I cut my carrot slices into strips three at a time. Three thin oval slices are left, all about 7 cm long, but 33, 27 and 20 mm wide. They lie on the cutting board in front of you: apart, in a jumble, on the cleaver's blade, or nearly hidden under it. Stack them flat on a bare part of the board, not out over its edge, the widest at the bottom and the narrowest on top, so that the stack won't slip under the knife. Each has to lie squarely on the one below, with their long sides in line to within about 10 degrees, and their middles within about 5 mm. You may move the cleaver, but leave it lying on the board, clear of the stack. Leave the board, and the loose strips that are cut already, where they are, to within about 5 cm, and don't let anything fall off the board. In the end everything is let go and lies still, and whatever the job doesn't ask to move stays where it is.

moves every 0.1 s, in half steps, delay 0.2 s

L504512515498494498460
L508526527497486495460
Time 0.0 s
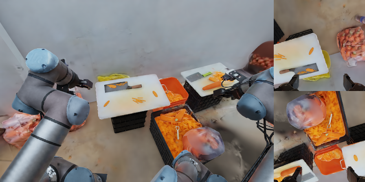C547 R615635367499588547400496506087 L434632376503587549400500506088

L516552557491472493460
L522574582487460490490
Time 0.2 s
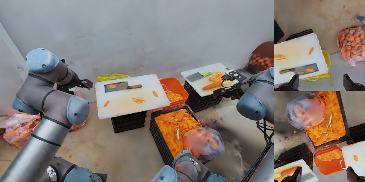C547 R615635367499588547400496506087 L434633377503587549400500505088

L530600610484448485462
L537622631480438483478
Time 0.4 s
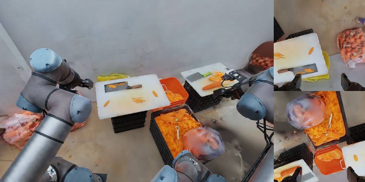C547 R615635367499588547400496506087 L434634378502588548400501503080

L541636646479430481493
L544644654479424479494
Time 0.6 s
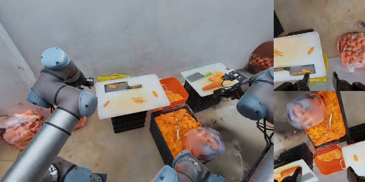C547 R615635367499588547400496506087 L436640385499590544401504490048

L545646660479422479500
L544648662477420478500
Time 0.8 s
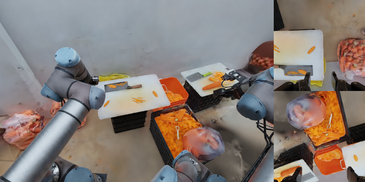C547 R615635367499588547400496506087 L438647391498591541402506480045

L546650663477420478500
L546650663477420478500
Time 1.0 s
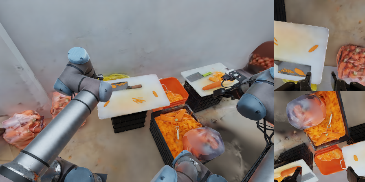C547 R615635367499588547400496506087 L441657403495594535409510461042

L546652663477422478500
L546652665477422478500
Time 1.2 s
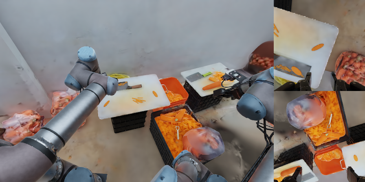C547 R615635367499588547400496506087 L444666413494595529417511445042

L546652665477422478500
L546652665477420478500
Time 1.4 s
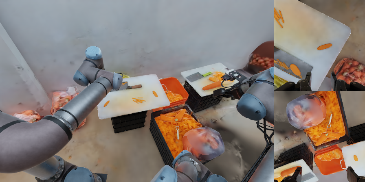C547 R615635367499588547400496506087 L446673420494597525425512435042

L542642652479426479500
L540632639481432481500
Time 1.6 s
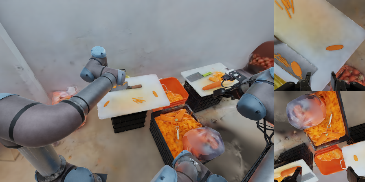C547 R615635367499588547400496506087 L450684432495598517440511421042

L532610614484446485500
L527590593488460488500
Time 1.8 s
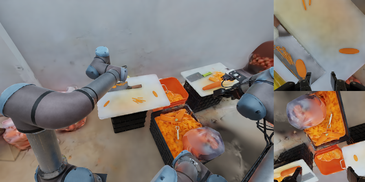C547 R615635367499588547400496506087 L453693442497599513454510412042

L518564567491474493500
L513546546495484495500
